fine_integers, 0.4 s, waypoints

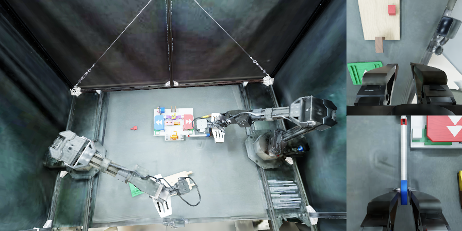R 88 -191 40, 1 25 -97, 100 -3 1, 11. L -218 74 132, -6 -2 -100, -96 -26 6, 18. Camera -269 8 1036, 44 -1 -90, -5 -100 -2
8814,-19085,3957,-21202,-20600,-2793,1062,-21758,7440,13231,24521,-18854,-517,1828

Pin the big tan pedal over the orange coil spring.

8636,-18974,3767,-21233,-20488,-2784,0,-22114,8105,11999,24768,-19196,-100,1871
